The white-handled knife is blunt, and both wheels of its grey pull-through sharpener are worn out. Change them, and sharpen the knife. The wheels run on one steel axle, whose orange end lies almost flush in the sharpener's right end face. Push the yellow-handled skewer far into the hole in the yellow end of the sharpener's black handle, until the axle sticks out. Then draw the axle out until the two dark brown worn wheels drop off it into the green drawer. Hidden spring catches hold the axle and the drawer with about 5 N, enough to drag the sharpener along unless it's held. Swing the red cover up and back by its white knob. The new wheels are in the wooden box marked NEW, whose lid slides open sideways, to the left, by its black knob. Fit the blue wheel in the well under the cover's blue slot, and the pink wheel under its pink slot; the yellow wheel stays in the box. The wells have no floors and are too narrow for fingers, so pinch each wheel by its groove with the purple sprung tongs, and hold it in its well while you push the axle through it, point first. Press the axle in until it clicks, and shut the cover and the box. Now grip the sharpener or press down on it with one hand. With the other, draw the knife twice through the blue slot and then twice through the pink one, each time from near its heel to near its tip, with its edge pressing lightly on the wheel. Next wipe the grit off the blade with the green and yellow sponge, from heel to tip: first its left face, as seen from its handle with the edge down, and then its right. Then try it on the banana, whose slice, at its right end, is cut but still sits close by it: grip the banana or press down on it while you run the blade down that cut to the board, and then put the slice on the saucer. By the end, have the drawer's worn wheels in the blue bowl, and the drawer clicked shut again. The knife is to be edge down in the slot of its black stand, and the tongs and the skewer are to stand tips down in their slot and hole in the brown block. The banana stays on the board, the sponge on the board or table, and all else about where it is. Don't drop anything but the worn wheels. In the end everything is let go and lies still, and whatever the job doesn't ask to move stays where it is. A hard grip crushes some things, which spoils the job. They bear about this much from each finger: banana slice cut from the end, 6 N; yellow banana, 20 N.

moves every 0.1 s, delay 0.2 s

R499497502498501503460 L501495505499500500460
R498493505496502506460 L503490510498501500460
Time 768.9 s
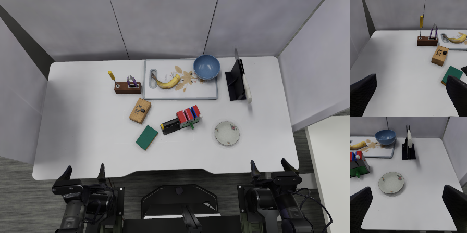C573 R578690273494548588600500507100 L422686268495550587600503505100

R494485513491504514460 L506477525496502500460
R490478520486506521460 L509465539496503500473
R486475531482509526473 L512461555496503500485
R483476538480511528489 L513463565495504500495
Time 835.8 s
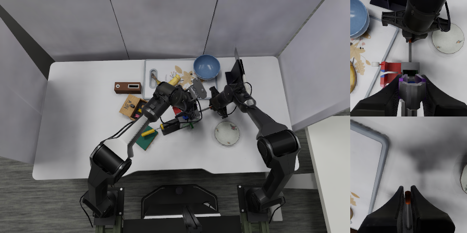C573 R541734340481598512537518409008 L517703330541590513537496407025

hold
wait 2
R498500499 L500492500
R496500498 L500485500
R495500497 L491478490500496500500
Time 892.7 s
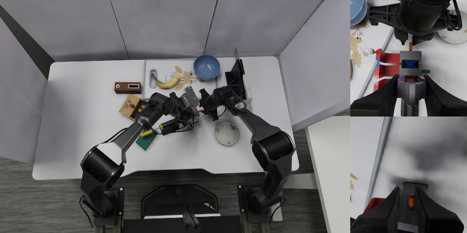C573 R531731337479597514544522413019 L511709327541590516538499407032

R504489494510465503500 L477465524502485500500
R504491495512465503500 L463477539502476500500
R504492497513465503500 L454484548502471499500
R504495498515466503481 L448491551502469499500
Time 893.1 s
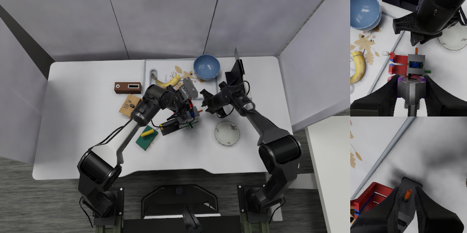C573 R532726336469594514571532438019 L506697333539589522549500413032

R504497498515466502481 L445494551502468499500
R504500499516466502492 L444499550502468499500
R504501500516466501500 L443504549502468498500
R505504501517466501500 L442509546501468498500
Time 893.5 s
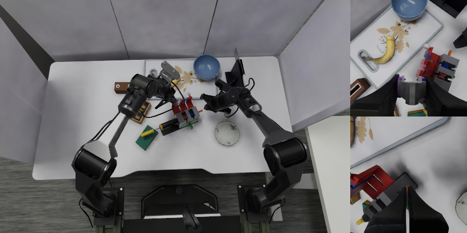C573 R532725336459590515588543480000 L485696348528589536579500438032

R506506502518466501500 L441512544501469499500
R506511502518467500500 L439516541501469499500
R506515502518468500500 L438518538500470500500
R504518500515473499500 L441522533500472500500
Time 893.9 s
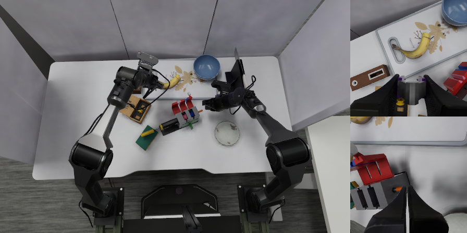C573 R533726336451586516586544524000 L465701360516590542595498469032

R502519499512478499500 L443525529500474500500
R497516497507487500500 L460528522501482500500
R493513495503493500500 L474531515501489501500
R495510495 L488529509501495501500
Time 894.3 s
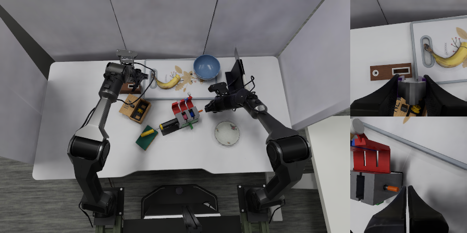C573 R533730337448584516578539548000 L450708366505590543600497493032

R498507496 L495528505
R499506496 L497517504
R500505496 L498509503
R500505496 L498504503
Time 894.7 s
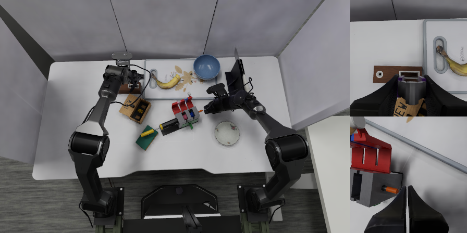C573 R532731336448584517578539550000 L447716367503591542600497497032

R500505496 L498502502
R500505496 L497502502
R500505496 L498503502
R500505497 L498502502
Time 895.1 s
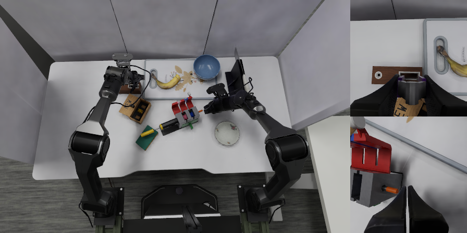C573 R532731336448584516578539550000 L447717368503590543600497498032

R500503498 L498502502
L497502502
L497502502
L498503502
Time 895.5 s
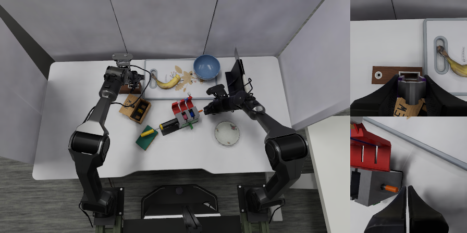C573 R532732336448584515578539549000 L447717368503590543600497498032

L498502502
L498502502
L498502502
L498503502
L498502502
L498503501
L498503501
L498502501
L498502501
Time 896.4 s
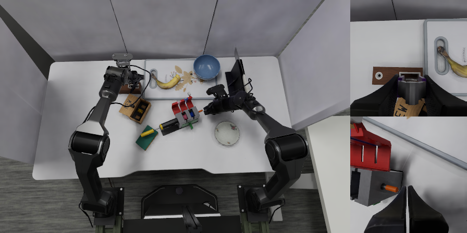C573 R532732335448584515578539549000 L447717368503590543600498498032

L498502501
L499502501
L499502501
L499502501
L498502501
L497504502503500501500
L497505502505500501500
L498506503506500501500
L498504503506500500500
L498501503505500500500
L499500502503500500500
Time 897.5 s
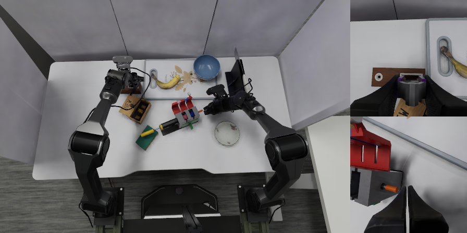C573 R532732335448584515578539549000 L446720368502589546600499498032

L500501502
L500501502
L500504501
L499506501
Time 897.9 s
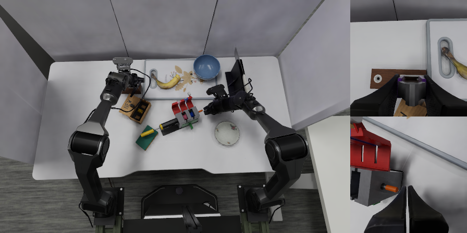C573 R532732335448584515578539549000 L446721368502588548600499498032

L499506501
L499508501
L500509501
L500508500
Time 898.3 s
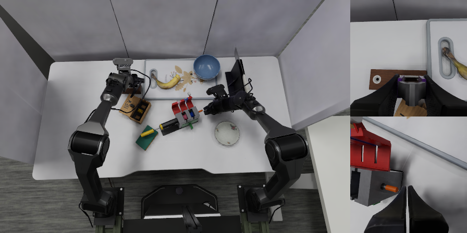C573 R532732335448584515578539549000 L446723368502587549600499498032

L500509500
L500509501
L500508501
L500509501
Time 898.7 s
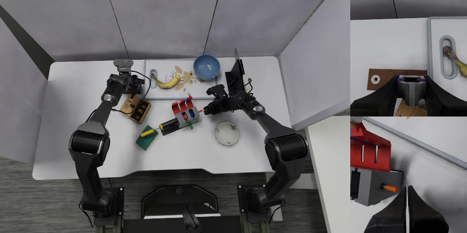C573 R532732335448584515578539549000 L446725368502587549600499498032

L500510501
L500508500
L500505500
L500502500
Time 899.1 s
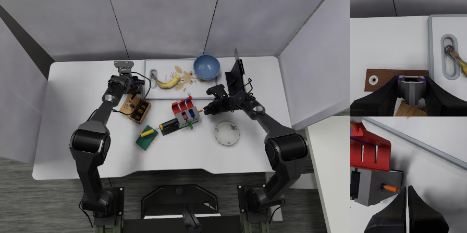C573 R532732335448584515578539549000 L446728368502587548600499498032

hold
hold
L500501500500501500524
L500501500500501500524
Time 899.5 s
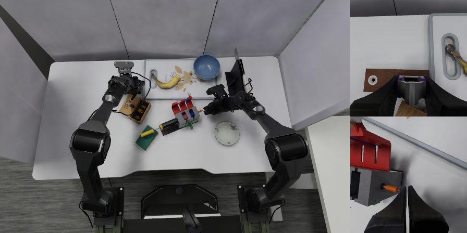C573 R532732335448584515578539549000 L446728368502587549600499498032

L500501500500500500514
hold
hold
hold
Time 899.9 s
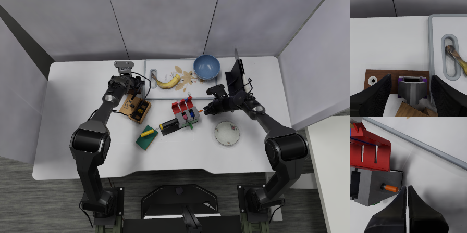C573 R532732335448584515578539549000 L446728369502587549600499498056

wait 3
L500494498
L500488496
L500473491
L499460487
L499462478496506501500
L500470471493510503500
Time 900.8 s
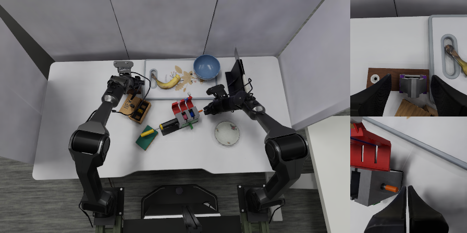C573 R532732335448584515578539549000 L445723367501587549600499498056

L501489459489519504500
L501504450485524505500
L502514447484527503472
L503516448485527502472
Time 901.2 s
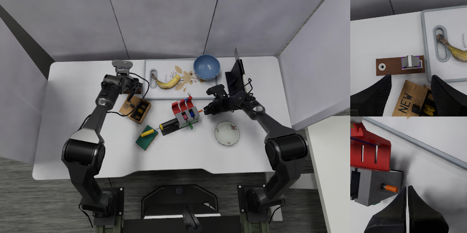C573 R532732335448584515578539549000 L446718354507593537597502478051

L503520463490520500484
L503525477494513499500
L502525490497506499500
L501521498
